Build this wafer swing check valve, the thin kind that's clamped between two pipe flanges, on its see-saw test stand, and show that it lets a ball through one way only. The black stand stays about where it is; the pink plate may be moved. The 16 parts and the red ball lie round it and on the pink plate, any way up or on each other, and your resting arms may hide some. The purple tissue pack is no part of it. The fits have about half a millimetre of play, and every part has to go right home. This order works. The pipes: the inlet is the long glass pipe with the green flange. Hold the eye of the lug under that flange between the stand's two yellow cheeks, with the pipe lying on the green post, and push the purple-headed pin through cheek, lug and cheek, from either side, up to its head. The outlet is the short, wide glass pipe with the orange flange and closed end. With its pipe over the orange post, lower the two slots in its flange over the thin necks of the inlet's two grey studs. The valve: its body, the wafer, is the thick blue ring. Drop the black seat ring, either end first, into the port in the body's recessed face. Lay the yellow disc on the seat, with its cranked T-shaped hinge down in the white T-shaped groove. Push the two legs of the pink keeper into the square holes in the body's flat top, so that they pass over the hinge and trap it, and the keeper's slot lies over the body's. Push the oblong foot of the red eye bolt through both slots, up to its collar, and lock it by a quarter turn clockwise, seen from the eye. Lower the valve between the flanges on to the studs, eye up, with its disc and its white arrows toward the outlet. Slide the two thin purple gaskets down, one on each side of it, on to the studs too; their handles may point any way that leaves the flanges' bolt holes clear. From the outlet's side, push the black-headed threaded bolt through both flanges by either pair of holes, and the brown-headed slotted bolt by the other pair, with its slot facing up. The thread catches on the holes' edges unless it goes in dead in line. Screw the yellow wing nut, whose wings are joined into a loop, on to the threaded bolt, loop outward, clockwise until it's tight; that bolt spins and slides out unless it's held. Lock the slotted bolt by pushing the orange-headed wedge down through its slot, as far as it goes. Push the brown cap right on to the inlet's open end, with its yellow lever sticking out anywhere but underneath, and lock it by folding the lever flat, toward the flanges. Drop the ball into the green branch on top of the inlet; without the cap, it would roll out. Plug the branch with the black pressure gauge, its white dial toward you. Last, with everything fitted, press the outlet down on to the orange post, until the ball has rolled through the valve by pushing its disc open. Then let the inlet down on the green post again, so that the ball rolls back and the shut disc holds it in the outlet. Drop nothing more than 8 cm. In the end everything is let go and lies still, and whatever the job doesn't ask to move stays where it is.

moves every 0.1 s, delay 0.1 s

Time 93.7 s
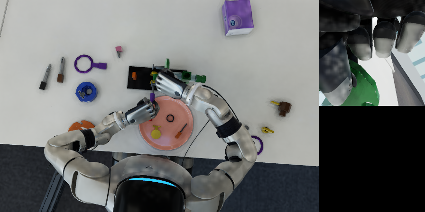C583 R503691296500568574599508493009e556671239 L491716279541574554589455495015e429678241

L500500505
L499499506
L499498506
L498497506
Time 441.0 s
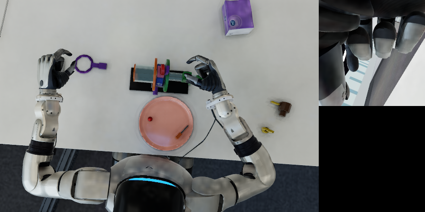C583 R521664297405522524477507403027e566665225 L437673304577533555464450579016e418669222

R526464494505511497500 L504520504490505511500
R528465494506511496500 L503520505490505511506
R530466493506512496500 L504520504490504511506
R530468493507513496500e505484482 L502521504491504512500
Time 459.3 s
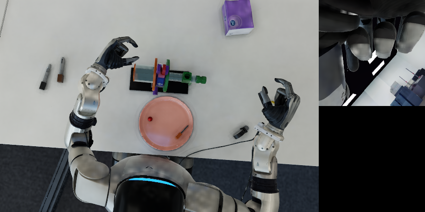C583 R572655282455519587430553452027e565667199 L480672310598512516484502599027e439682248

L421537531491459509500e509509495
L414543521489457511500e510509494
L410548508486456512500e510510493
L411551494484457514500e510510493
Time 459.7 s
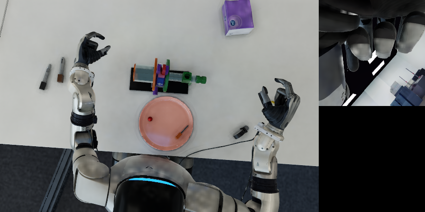C583 R572655282455519587430553452027e565667199 L455684320579525556440508580027e442685246

L415552480482459515500e510509492
L423552469480462515500e509508492
L432548461479466515500e509507493
L443542457479471514500e509507494
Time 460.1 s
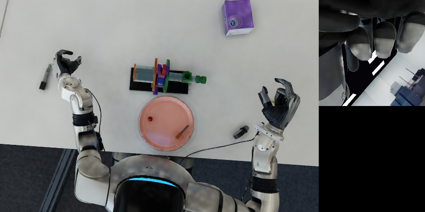C583 R572655282455519587430553452027e565667199 L427702314541549577410511541027e446688244

L454535457480476514500e508506494
L464527461483481512500e506505494
L475519468486486510500e505504495
L485511479491491508500e503503497
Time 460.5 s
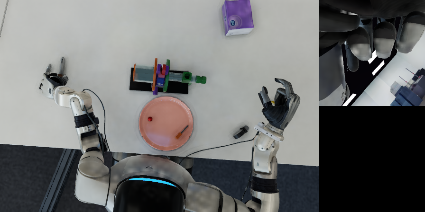C583 R572655282455519587430553452027e565667199 L412714301513568572401505513027e448690242

L493505489495496506500e502502498
L498501496497500504500
L500500499498501503500
L501499500499501503500
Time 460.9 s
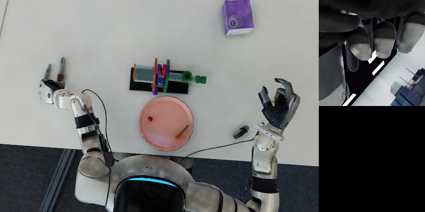C583 R572655282455519587430553452027e565667199 L409717297506572569400502506027e449690242

L501499500499501503500
L501499500499501503500
hold
hold
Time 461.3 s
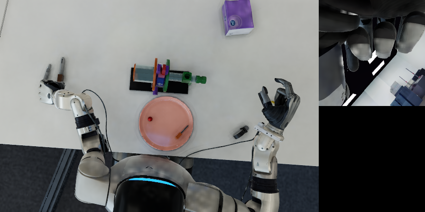C583 R572655282455519587430553452027e565667199 L409717296505573568400501506027e449690241

hold
hold
hold
hold
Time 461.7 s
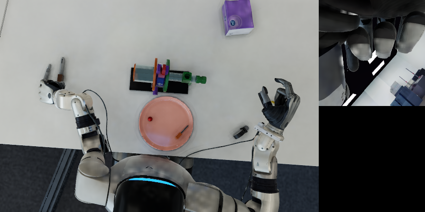C583 R572655282455519587430553452028e565667199 L409716297504573568400500507027e449690242

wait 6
L500503504
L500506506
L501509508
L501508507
L501507507
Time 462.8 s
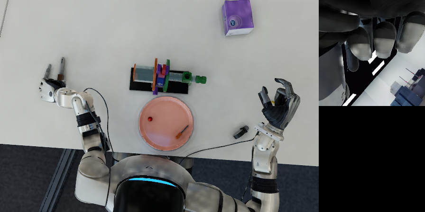C583 R572655282455519587430553452028e565667199 L409718298503573568400498507027e450690243

L501507507
L502507507
L502506506
L502504504
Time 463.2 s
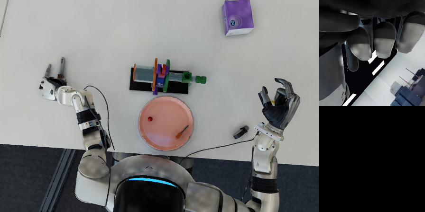C583 R572655282455519587430553452028e565667199 L409720300503574568400498507027e450689245

L501502503
L502501503501501498471
L502500503501501498471
L501499503501501498489
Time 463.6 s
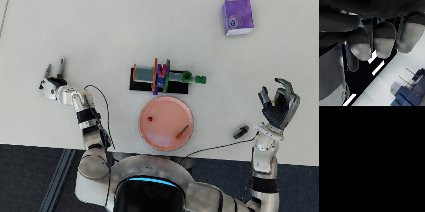C583 R572655282455519587430553452028e565667199 L409721300504574567400499507015e450689245

L501499502501500499489
L501499502501500499489
hold
hold
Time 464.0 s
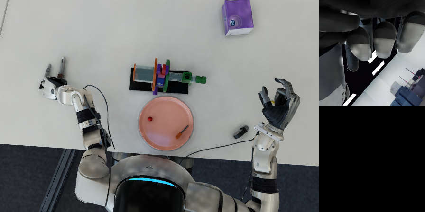C583 R572655282455519587430553452028e565667199 L410721301505573568400500507015e450689245

hold
hold
L500486500
L501472500
L509465500503507502490
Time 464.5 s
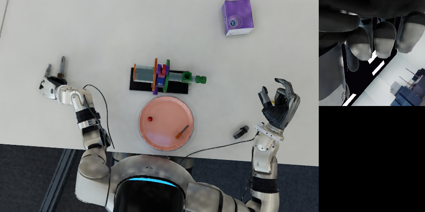C583 R572655282455519587430553452028e565667199 L410717301506572569400502507015e449689244

L519469501506513502490
L528474503509519502490
L530475505510520502490
L530477505509521502490
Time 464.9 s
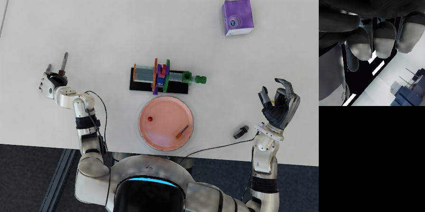C583 R572655282455519587430553452028e565667199 L416709301516568572402499522015e447690240

L530479505507521502490
L529481505506522502490
L529483504506522502490
L530485504505522502490
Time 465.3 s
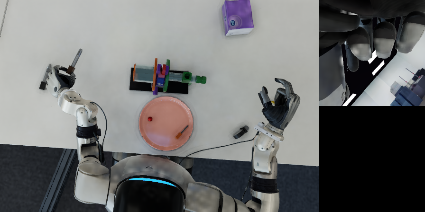C583 R572655282455519587430553452028e565667199 L426702303533562571411494546015e445692235

L530486504504522502490
L529486503502522503490
L529488503501522503490
L529489502500522503490
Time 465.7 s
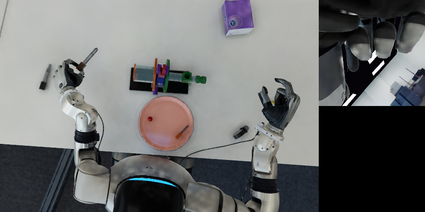C583 R572655282455519587430553452028e565667199 L436697304549560563427489567015e443691232

L530491502499522503490
L529492502499522503490
L529492503498521503490
L529492503497521503490
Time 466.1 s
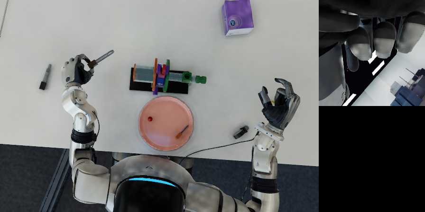C583 R572655282455519587430553452028e565667199 L447693306563563546451487586015e439689234

L528493503496521504490
L528496502495521504490
L527497502494520505490
L527498503493520505490
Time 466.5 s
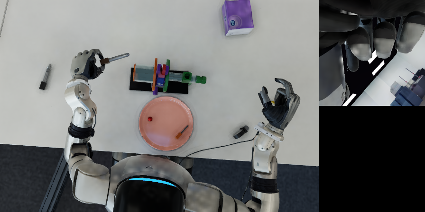C583 R572655282455519587430553452028e565667199 L456690307568568528473487595015e437686239

L526499503492519505490
L517501501494512503490
L514502501494510502490
L513501501495509502490
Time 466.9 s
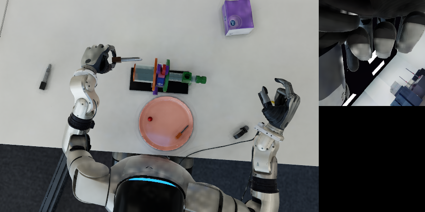C583 R572655282455519587430553452028e565667199 L465689308567574510494493600015e437683245

L513499502495510502490
L509500501496507502490
L507501501497505501490
L506501501497503500490
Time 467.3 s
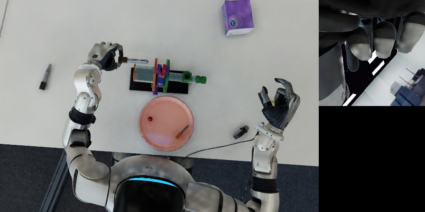C583 R572655282455519587430553452028e565667199 L469689308565576499505497600015e438680248

L506500501498502500490
L507500501498502500490
L508500501
L506500502498501499490
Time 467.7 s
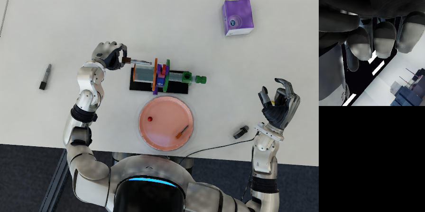C583 R572655282455519587430553452028e565667199 L472690308563577494509500600015e438680250

L502499502
L499499502
L499498501
L499498501
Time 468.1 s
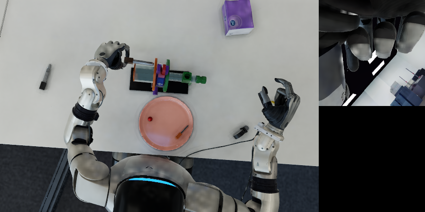C583 R572655282455519587430553452028e565667199 L473690308563577492511502599015e439680251

L499498502
L498497502
L498498502
hold
hold
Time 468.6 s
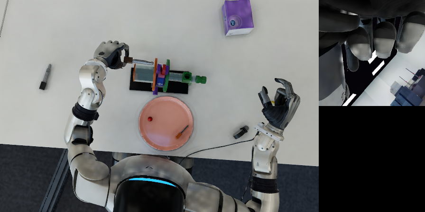C583 R572655282455519587430553452028e565667199 L473690308564577492510502599015e439680251

hold
hold
L502500500501499500490
L504500500501497500490
L505500500
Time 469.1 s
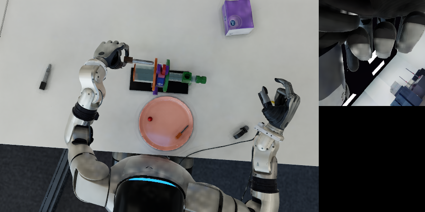C583 R572655282455519587430553452028e565667199 L473690309564576493509501600015e440680251

L504501499
L504501499
L505500499
L505501499
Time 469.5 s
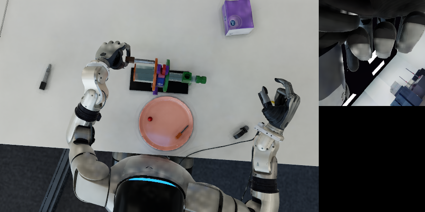C583 R572655282455519587430553452028e565667199 L475690309565576495507501600015e441680251

L505501499
L505500499
L503500499
L502499500
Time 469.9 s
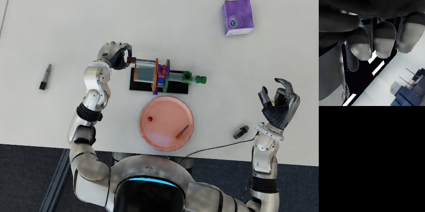C583 R572655282455519587430553452028e565667199 L476690308565576495507501600015e441680251

hold
hold
hold
hold
hold
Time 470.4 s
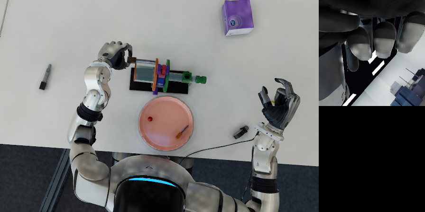C583 R572655282455519587430553452028e565667199 L476690308564576495507501600015e441680251

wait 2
L505500499
L509501499
L512501498
L511501499
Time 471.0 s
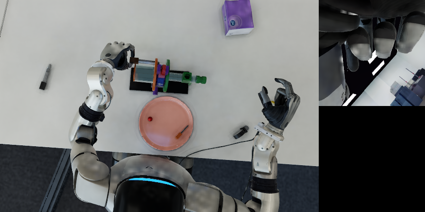C583 R572655282455519587430553452028e565667199 L478690308564576494508501600015e442681252

L511501499
L510501499
L507501499
L505501500
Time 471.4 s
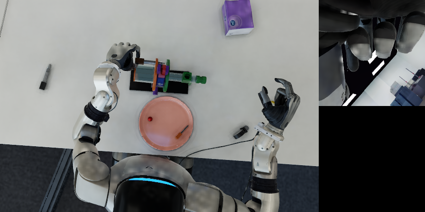C583 R572655282455519587430553452028e565667199 L482690308564576495508501600015e445681253

L505501500
L505501500
L504501500
L504501500
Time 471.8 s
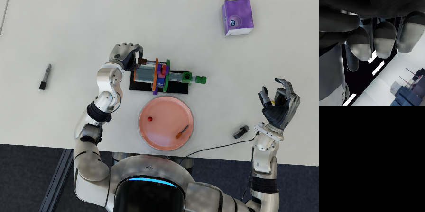C583 R572655282455519587430553452028e565667199 L484690307564576495507501600015e446681253

L505501500
L503501500
hold
hold
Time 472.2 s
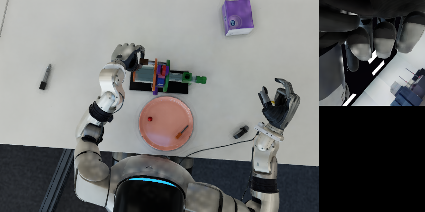C583 R572655282455519587430553452028e565667199 L486691307564577495507501600015e447682253

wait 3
L504501500
L508501499
L510501499
L509501499
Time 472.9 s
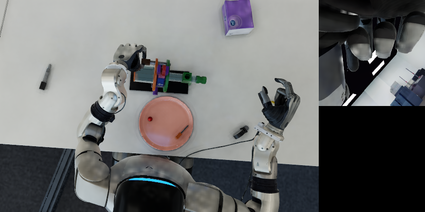C583 R572655282455519587430553452028e565667199 L487691307564576495507501600015e448682254

L507501499
L507501499
L508501499
L508501499
